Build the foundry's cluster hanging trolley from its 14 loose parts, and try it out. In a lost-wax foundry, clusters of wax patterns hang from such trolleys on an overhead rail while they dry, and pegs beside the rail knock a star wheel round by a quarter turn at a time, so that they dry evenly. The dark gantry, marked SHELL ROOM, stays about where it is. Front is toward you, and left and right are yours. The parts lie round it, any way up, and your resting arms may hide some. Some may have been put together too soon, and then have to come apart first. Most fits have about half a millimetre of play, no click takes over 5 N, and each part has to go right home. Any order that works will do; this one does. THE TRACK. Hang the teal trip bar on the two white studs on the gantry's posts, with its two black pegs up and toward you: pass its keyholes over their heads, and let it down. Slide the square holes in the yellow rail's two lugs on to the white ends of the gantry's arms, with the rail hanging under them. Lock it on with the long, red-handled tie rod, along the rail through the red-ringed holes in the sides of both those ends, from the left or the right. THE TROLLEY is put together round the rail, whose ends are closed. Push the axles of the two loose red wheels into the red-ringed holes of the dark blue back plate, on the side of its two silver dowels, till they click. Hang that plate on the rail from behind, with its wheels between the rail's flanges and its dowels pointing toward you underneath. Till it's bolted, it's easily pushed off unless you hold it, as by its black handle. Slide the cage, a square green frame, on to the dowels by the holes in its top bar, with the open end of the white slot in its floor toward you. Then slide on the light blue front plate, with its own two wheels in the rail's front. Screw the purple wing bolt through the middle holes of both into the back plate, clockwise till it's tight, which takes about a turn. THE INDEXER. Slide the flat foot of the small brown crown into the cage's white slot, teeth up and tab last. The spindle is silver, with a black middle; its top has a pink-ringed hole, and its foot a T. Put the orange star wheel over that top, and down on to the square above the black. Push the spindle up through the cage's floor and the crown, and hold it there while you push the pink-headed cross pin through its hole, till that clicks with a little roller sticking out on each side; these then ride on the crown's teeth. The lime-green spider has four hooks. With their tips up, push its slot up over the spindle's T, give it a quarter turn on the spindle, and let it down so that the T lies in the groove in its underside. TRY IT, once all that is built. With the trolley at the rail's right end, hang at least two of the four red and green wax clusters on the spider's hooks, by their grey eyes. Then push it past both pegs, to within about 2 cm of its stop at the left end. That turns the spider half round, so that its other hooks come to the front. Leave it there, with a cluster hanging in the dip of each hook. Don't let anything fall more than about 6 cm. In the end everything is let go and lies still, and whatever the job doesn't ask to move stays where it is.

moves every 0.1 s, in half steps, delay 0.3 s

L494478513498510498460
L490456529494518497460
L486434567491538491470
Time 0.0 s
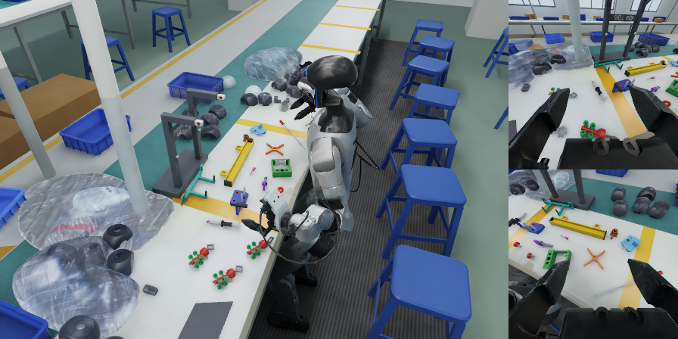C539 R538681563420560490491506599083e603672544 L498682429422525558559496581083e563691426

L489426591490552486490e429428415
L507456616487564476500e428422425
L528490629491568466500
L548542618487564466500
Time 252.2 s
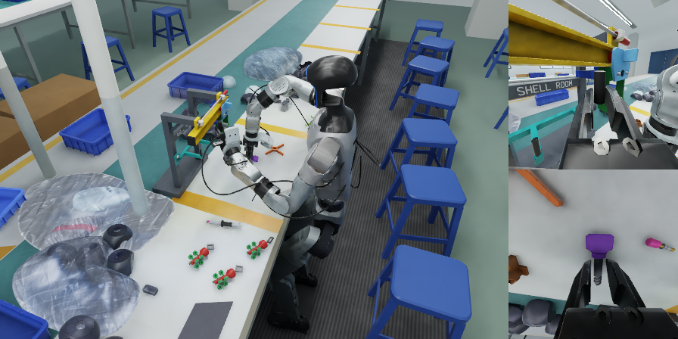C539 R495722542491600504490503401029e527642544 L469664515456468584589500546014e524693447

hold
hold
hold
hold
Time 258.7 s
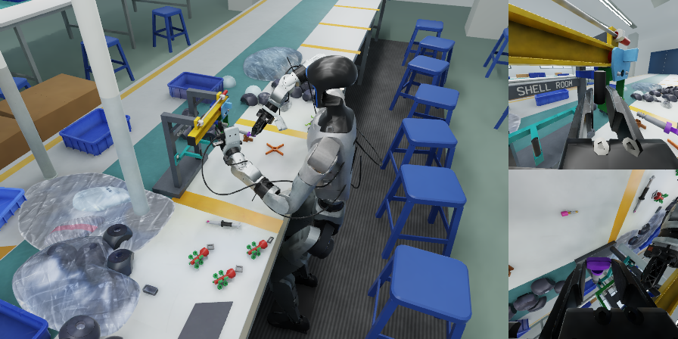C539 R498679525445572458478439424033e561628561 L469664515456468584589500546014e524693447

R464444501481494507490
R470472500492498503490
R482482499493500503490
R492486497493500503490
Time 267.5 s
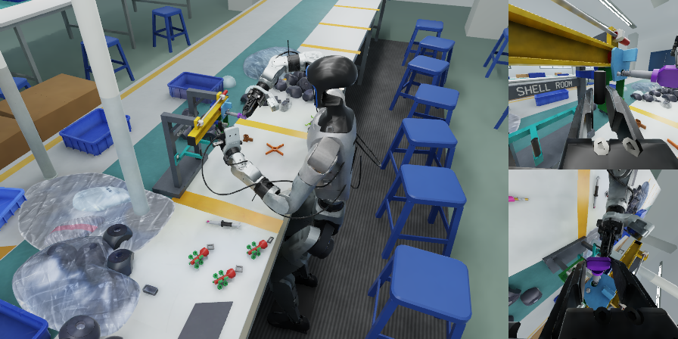C539 R490661522448559438488423437033e555625559 L469664515456468584589500546014e524693447

R497502504
R497502504
R497502504
R497502504
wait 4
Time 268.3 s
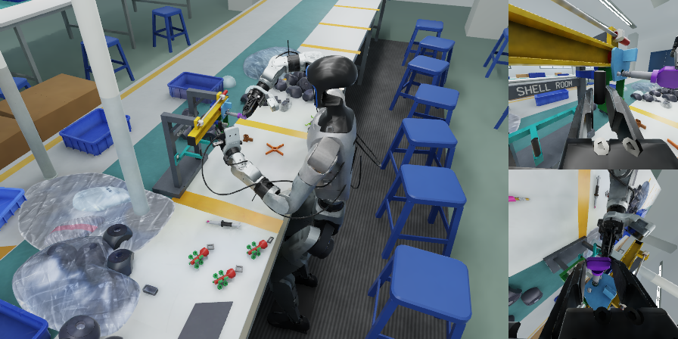C539 R490661522448559438488423437033e555626559 L469664515456468584589500546014e524693447

hold
R500500502
R498500502
R498500502
R498500502
R498500502
R495500503
R495500503
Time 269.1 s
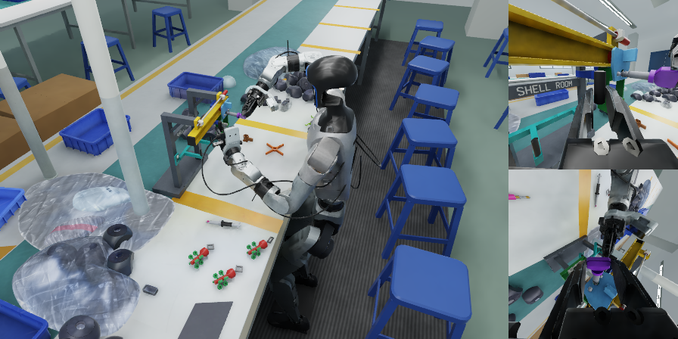C539 R490662523448559439488424437033e555626559 L469664515456468584589500546014e524693447

R495500503
R493500503
R491500505
R500500500500500500490
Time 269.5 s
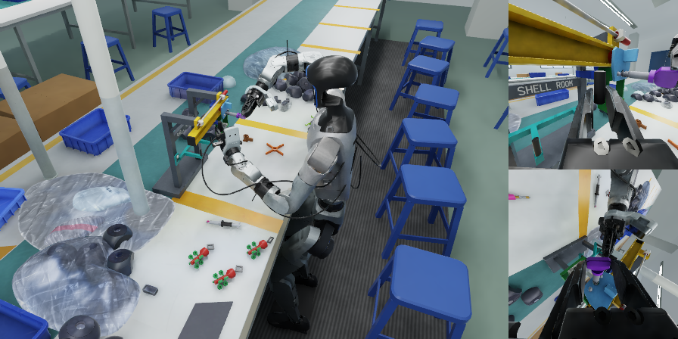C539 R490662523448559438488423437033e554626559 L468664515456468584588500547014e524693447

hold
hold
hold
hold
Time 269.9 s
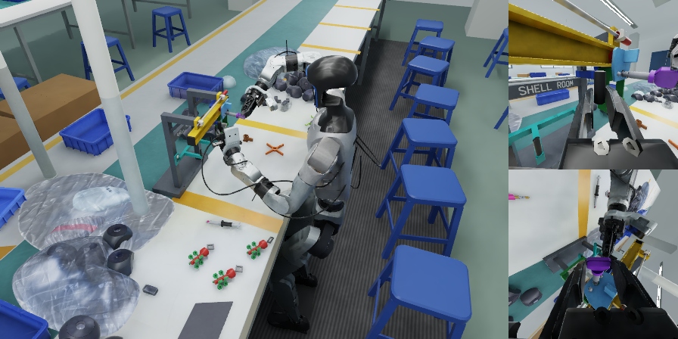C539 R489662523449559438488423437033e554626559 L468664515456468584588500547014e524693447

hold
R500498500
R500496500
R498494500
R498496500
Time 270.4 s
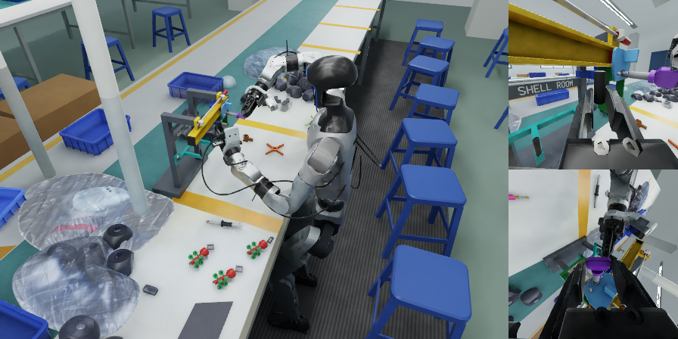C539 R489662523449559438488423437033e554626559 L468664515456468584588500547014e524693447

R496496497
R496498497
R494498497
R496500499
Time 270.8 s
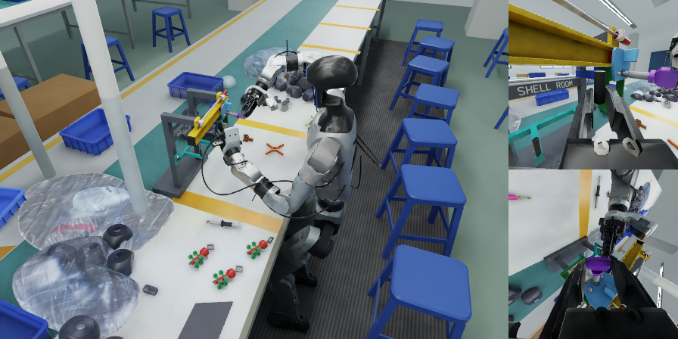C539 R490662523449560438488424436033e554625559 L468664515456468584588500547014e524693447

R496500501
R495500503
R497500504
R497498506
R495496503
R495496503
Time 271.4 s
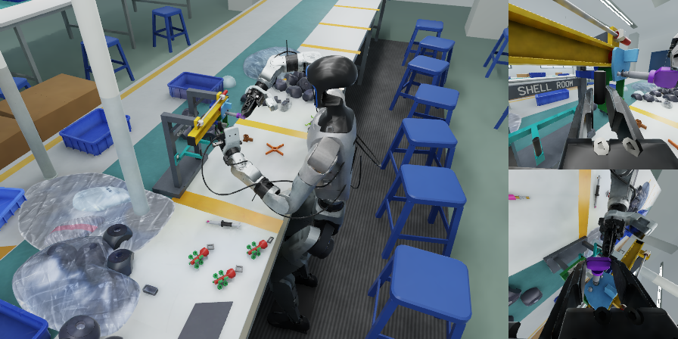C539 R489662523449559438488423437033e554626559 L468664515456468584588500547014e524693447

R494496501
R494496501
R492496499
R492496501
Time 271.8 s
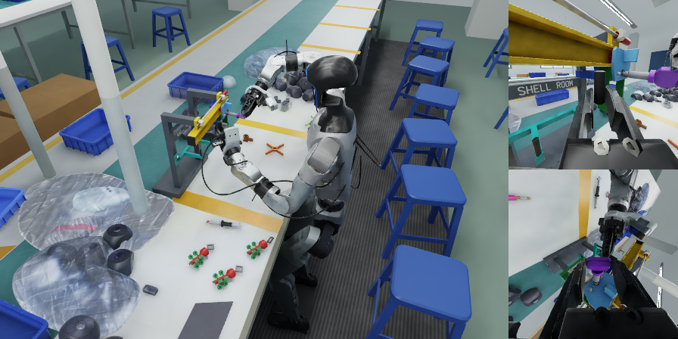C539 R490662523449560438488424437033e554625559 L468664515456468584588500547014e524693447

R492496503
R491496505
R492496503
R492496503
R492496503
R492496503
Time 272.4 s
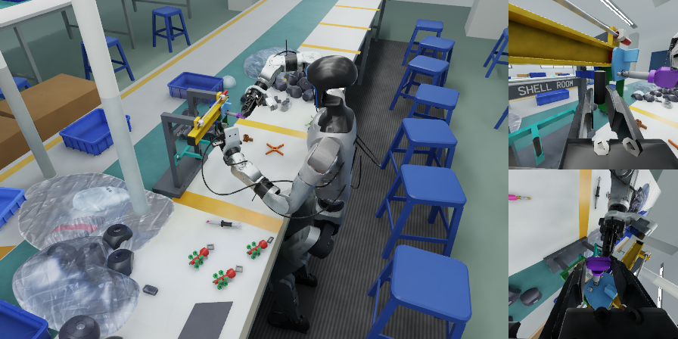C539 R489662523450560438488424436033e553625559 L468664515456468584588500547014e524693447

R500500500500500500490
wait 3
R500500498
R502500498
R504498499
R507498497
R505496497
R503496496
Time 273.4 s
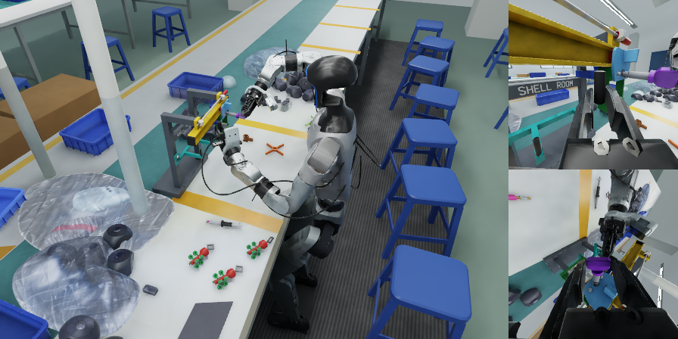C539 R489662523450560438488424436033e553625559 L468664515456468584588500547014e524693447

R503496496
R503496496
R503496496
R502496498
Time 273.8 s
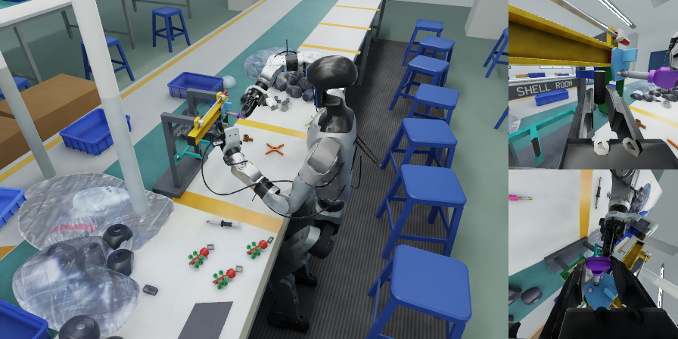C539 R490662523450561438488424436033e554625559 L469664515456468584589501546014e524693447

hold
hold
hold
hold
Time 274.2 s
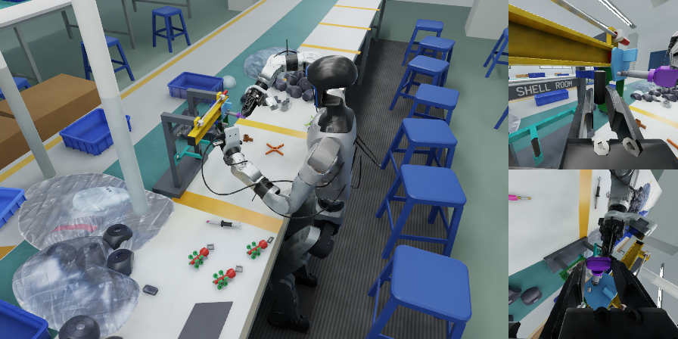C539 R490661523450560438488424436033e554625559 L469664515456468584589501546014e524693447

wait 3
R498500502
R496500501
R495500503
R496502501
R493502503
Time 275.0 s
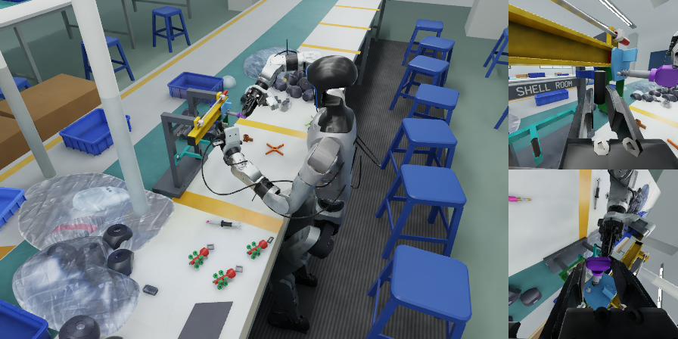C539 R490661523450560438488424436033e554625559 L469664515456468584589501546014e524693447

R493502503
R492502503
R500500500
R500500500500500500490
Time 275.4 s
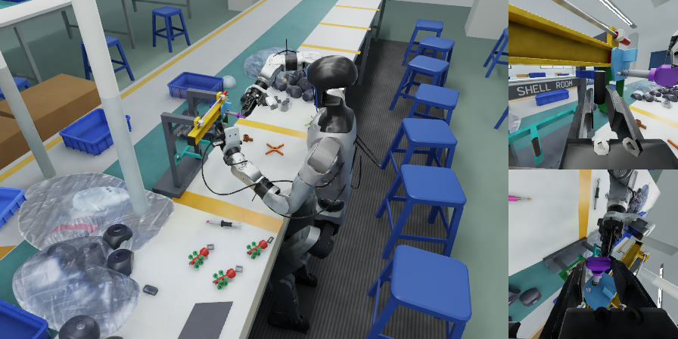C539 R490661523451560437488424436033e553625559 L468664515456468584588500547014e524693447

hold
hold
hold
hold
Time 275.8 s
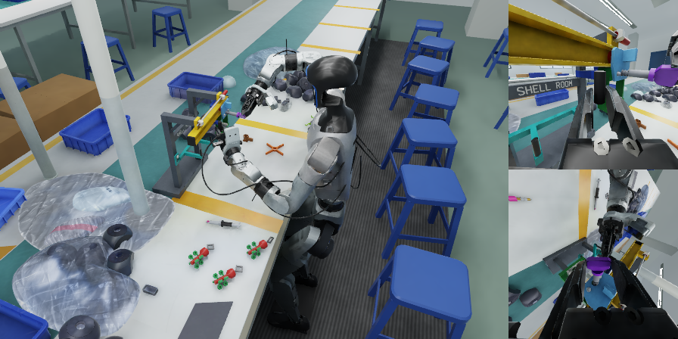C539 R490661523451560437488424436033e553625559 L469664515456468584589500546014e524693447

hold
R498502502
hold
R499504504
R499504504
R499506504
R499504504
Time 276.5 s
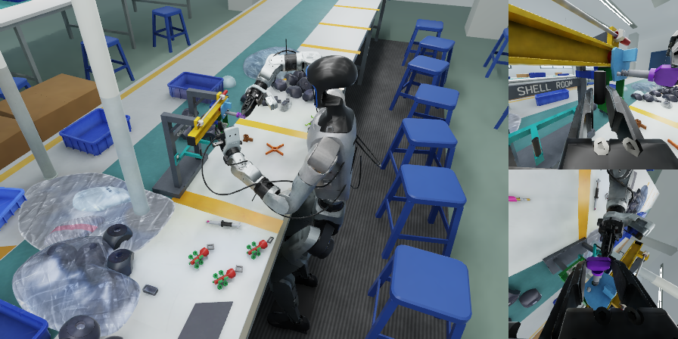C539 R490661523451560437488423437033e553625559 L468664515456468584588500547014e524693447

hold
R502504500
R504504501
R504502501
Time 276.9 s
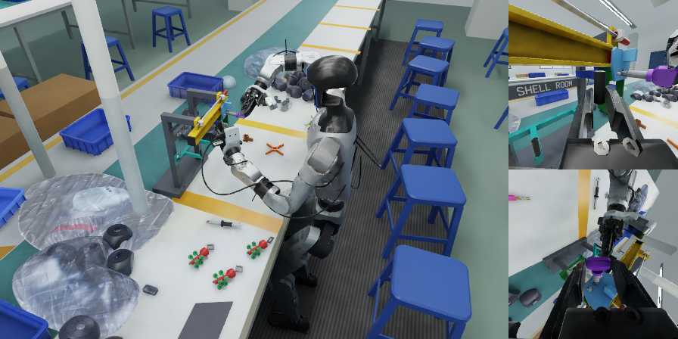C539 R489661523450560437488423437033e553625559 L469664515456468584589500546014e524693447

hold
hold
hold
R500500500
R498500500
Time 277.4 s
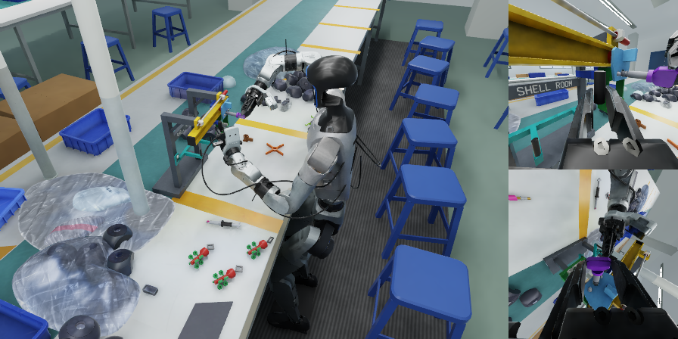C539 R489661523451560437488424437033e553625559 L469664515456468584589500546014e524693447

R496500501
R494500501
R494500501
R496500501
R496500501
R493500503
R493500503
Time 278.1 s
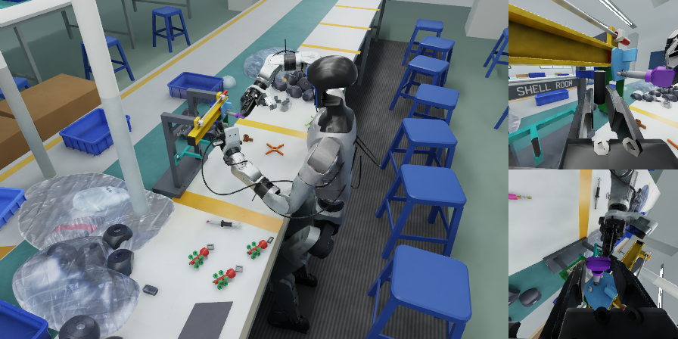C539 R489661523451560437488424436033e552625558 L469664515456468584589500546014e524693447

R493500503
R492500503
R492500503
R500500500500500500490
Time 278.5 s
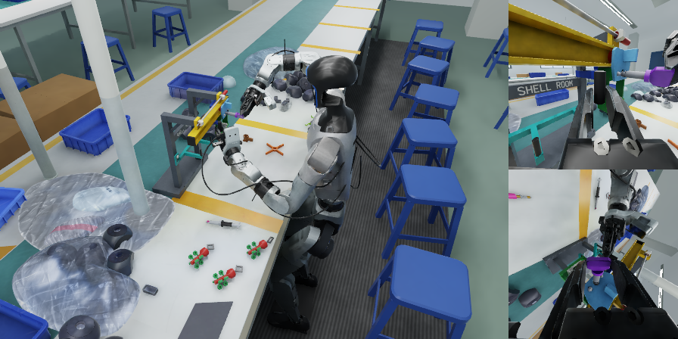C539 R488662523451560437488424436033e551625558 L468664515456468584588500547014e524693447

hold
hold
hold
hold
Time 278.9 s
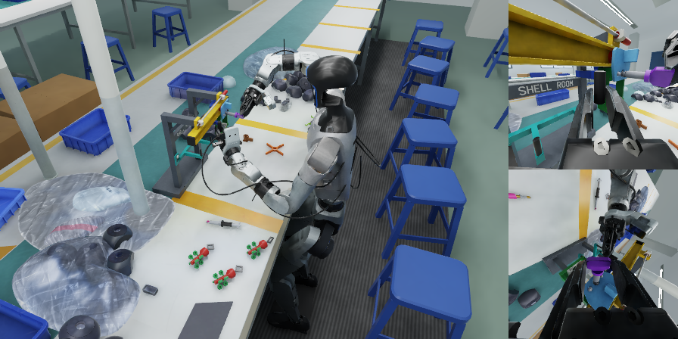C539 R488661523452560436488424436033e551625558 L468664515456468584588500547014e524693447

R498500500
R498498500
hold
R496498499
R496498501
R495496503
R493496503
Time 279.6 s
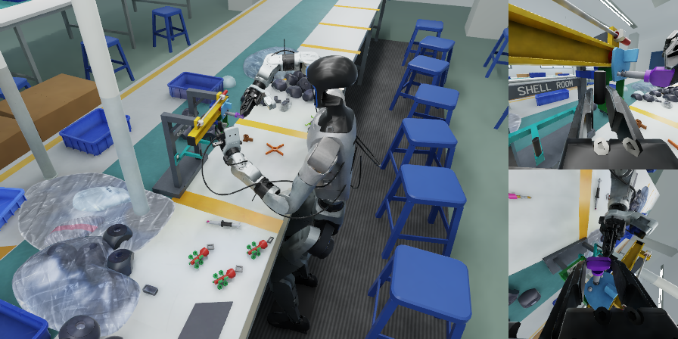C539 R488662523452560437488424436033e551625558 L468664515456468584588500547014e524693447

R494498501
R494498501
hold
R496498501
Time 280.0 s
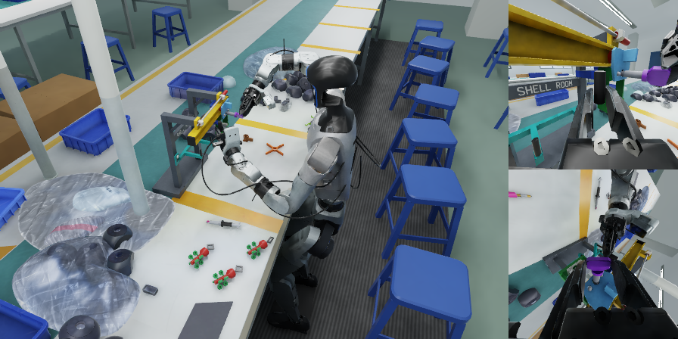C539 R488661524452561437488424436033e550625558 L469664515456468584589501546014e524693447

R496498499
R496498501
R496498501
R496498501
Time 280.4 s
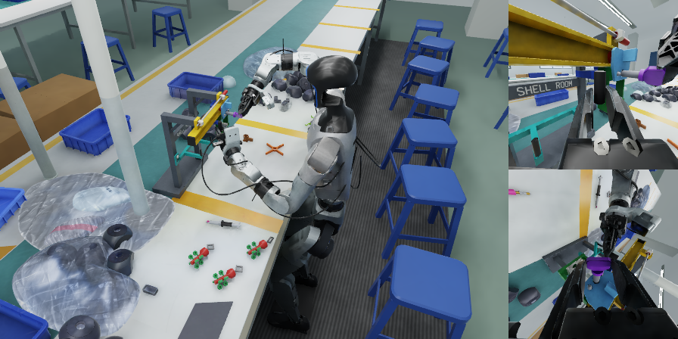C539 R486661524452561437488424436033e549625557 L469664515456468584589501546014e524693447

R496498501
R494500501
R492500503
R491500505
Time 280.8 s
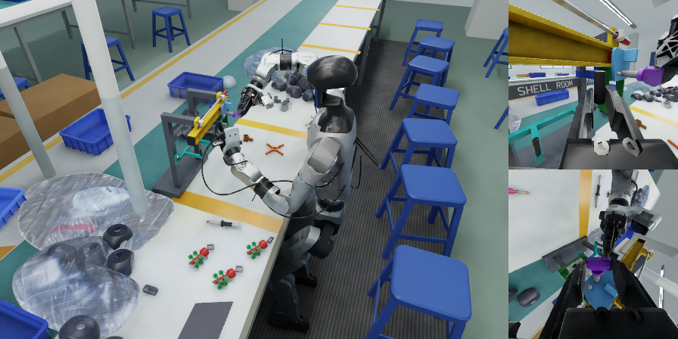C539 R486661524452561437488424436033e548626557 L468664515456468584588500547014e524693447

R500500500
R500500500500500500490
hold
hold
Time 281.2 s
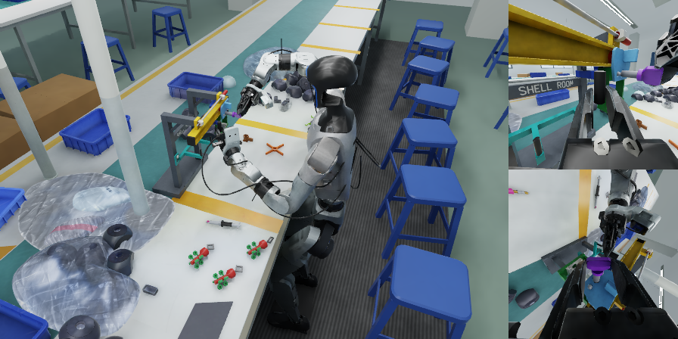C539 R486661524453561436488424436033e548626557 L468664515455468584588500547014e524693447

R503500496
R503500496
R503500496
R503500496
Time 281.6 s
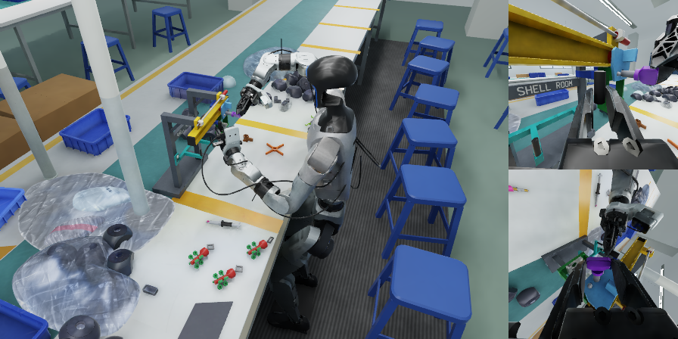C539 R485661524452561437488424436033e548626557 L469664515456468584589500546014e524693447

R500498498
R500498500
R498498502
R496498501
R493498503
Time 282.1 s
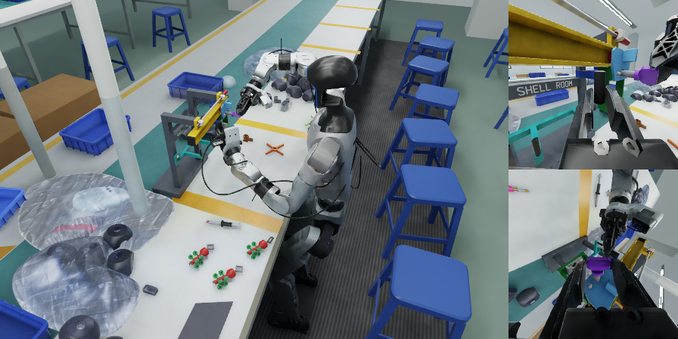C539 R485661524452561437488424436033e547626557 L469664515456468584589500546014e524693447

R493498503
R493498503
R491500505
R489500505
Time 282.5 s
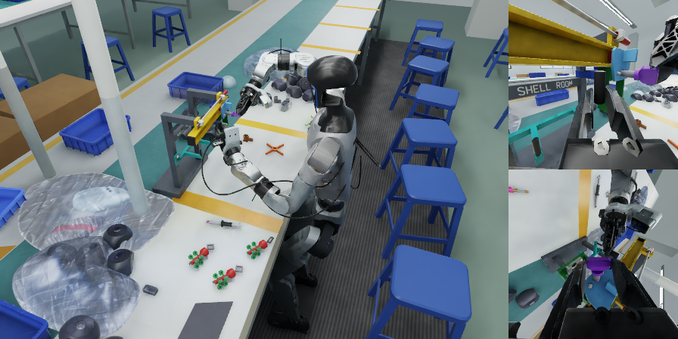C539 R485661524453561436488424437033e546626556 L468664515456468584588500547014e524693447

R489500505
R491498505
R489498505
R489500506
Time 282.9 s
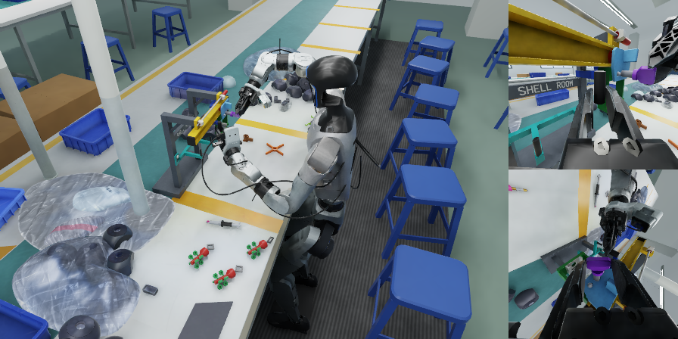C539 R484661525453560436488423437033e545626556 L468664515456468584588500547014e524693447

R489500506
R489500506
R489500506
R489500506
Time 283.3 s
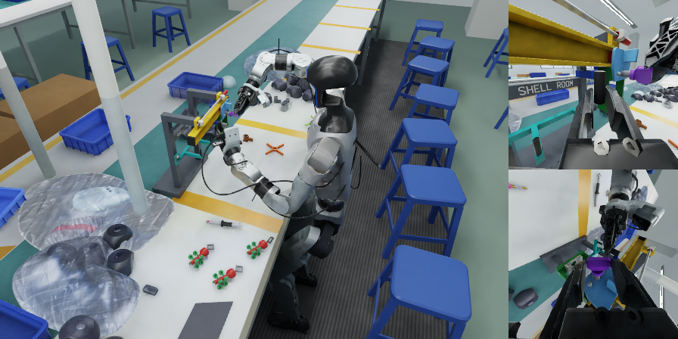C539 R483661525453560435488423437033e544626555 L468664515456468584588500547014e524693447

R500500500500500500490
R500500500
hold
hold
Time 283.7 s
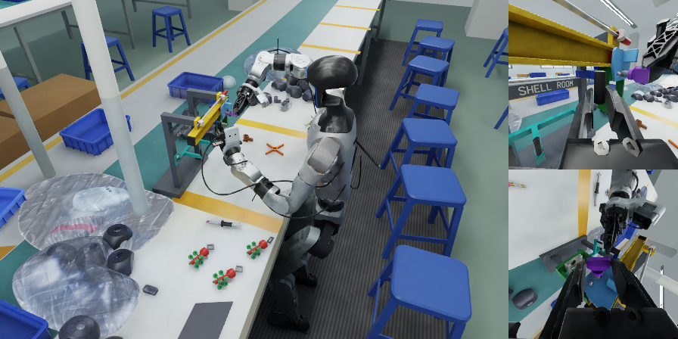C539 R482661525454560435488423437033e543627555 L468664515456468584588500547014e524693447

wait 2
R498500502
R497498504
R497498506
R495498505
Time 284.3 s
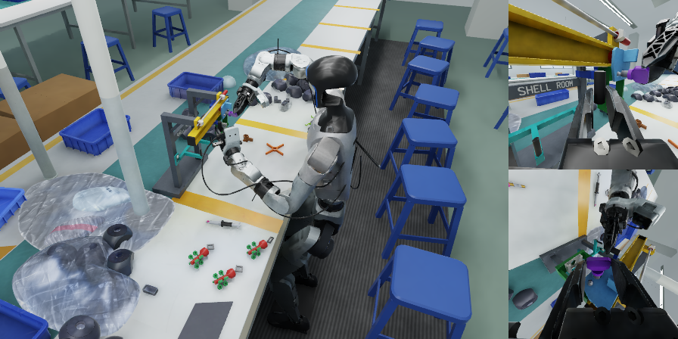C539 R482661525454560435488423437033e543627555 L468664515456468584588500547014e524693447

R493500507
R493500507
R491500509
R491500509
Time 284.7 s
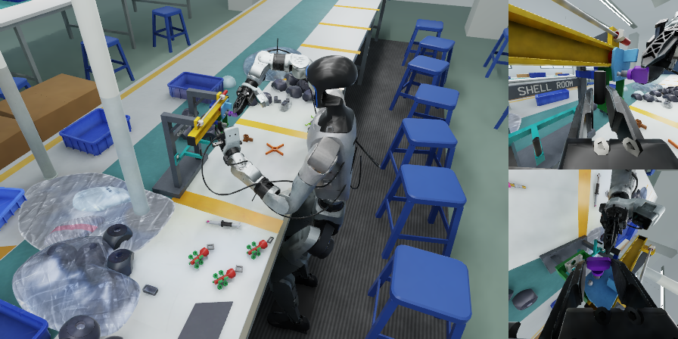C539 R482661525455561435488423437033e542627554 L468664515456468584588500547014e524693447

R489500508
R488500510
R500500500500500500490
hold
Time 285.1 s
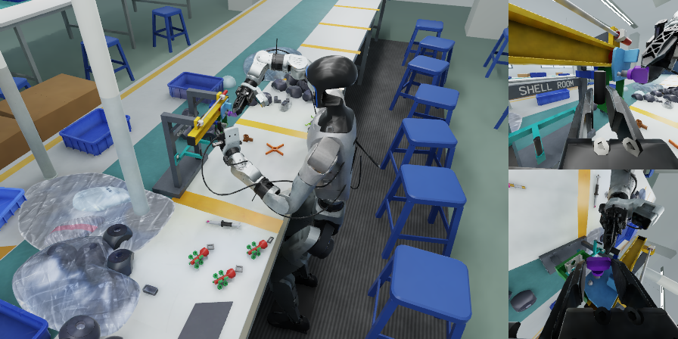C539 R482661525456560434488423437033e541627554 L468664515455468584588500547014e524693447

hold
hold
hold
R500498500475500506490
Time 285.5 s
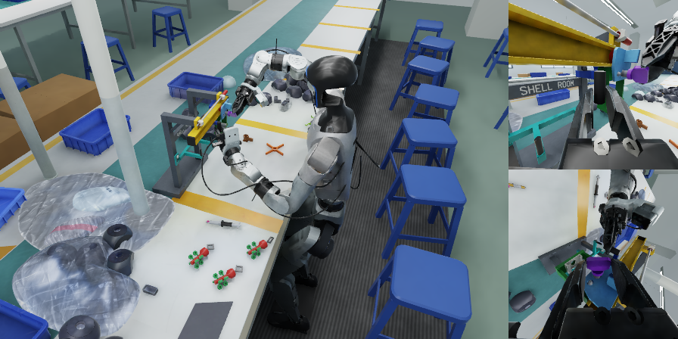C539 R482661525456560434489423438033e540628554 L468664515455468583588500547014e524693447

R500496502451498515490
R499494504436498521490
R501494506436498521490
R501496504460498514490
R499496504485498508490
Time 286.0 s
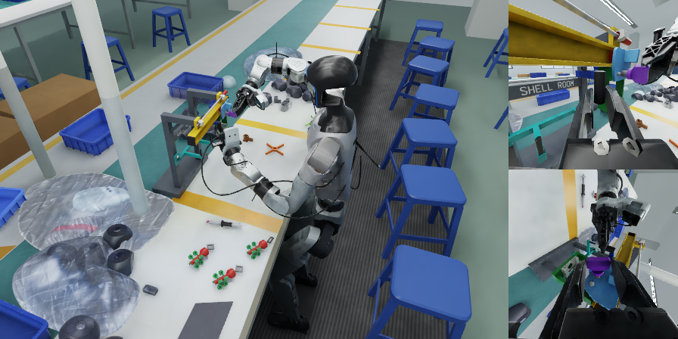C539 R482661525453543423492411455033e541632555 L468664514456468584588501547014e524693447

hold
hold
hold
hold
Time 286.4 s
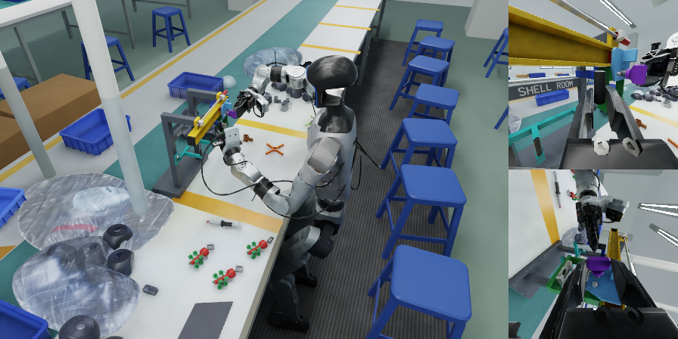C539 R482660525452521415499403476033e540638557 L468664515456468584589501546014e524693447

R500498500502500502514
R500498500500500502514
R500498500500500502512
hold
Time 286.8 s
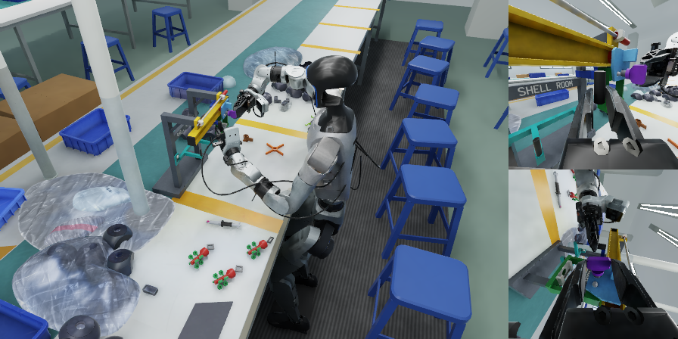C539 R482660525452521415499403476033e540638557 L469664515456468584589501546014e524693447

R499502504 L496500497
hold
hold
hold
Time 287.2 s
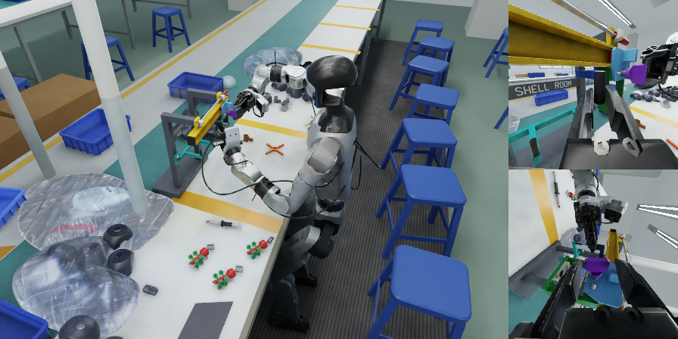C539 R482660525452520415500403476045e540638557 L469664515457468584589500546014e524693447

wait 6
R507500509
R512500518
R516498529
R520496531
R533486525518506501477
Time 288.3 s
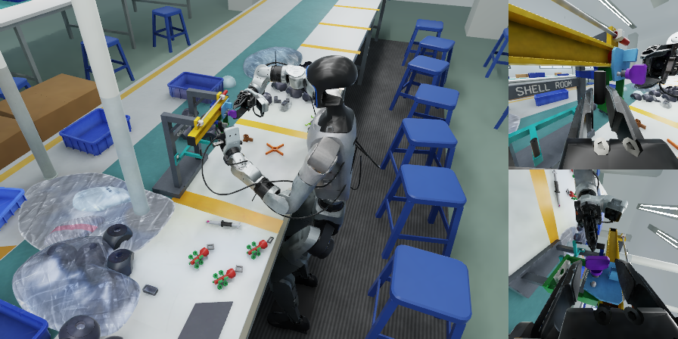C539 R482660527451520415501403476045e541638557 L469664515456468584589500546014e524693447

R542474516534512505477
R544462492545516511486
R537470465551516507500
R530482462558520506500
